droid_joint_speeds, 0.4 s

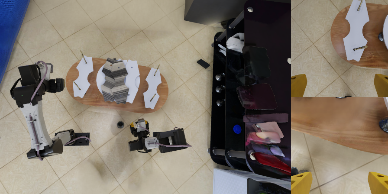R joints 100 96 20 -9 57 85, 103 -106 154, 81 20 -55, 22 -97 -2, 66. L joints 12 76 97 -83 7 12, 276 349 470, 48 -2 -87, -3 -100 1, 77. Camera -14 -4 1370, 24 -12 -96, -1 -99 12

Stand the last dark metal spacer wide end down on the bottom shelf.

[0.46, 1.13, 0.24, 1.22, 0.29, -0.41, 0.30, 0.00, 0.00, 0.00, 0.00, 0.00, 0.00, 0.18]
